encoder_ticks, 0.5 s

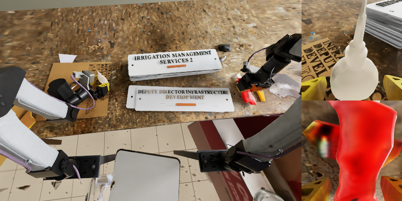R joints -29 124 90 -67 4 -31, 308 -494 24, -19 3 -98, 3 -100 -4, 55. L joints 3 118 24 71 39 11, 380 227 32, 75 -59 -29, -60 -79 6, 66. Camera 60 -2 557, 37 -2 -93, -4 -100 1
1717,3454,3073,1287,2091,1697,55,2087,3392,2325,2860,2496,2178,66

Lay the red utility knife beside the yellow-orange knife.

1717,3454,3072,1284,2091,1696,51,2125,3324,2285,2812,2529,2201,67
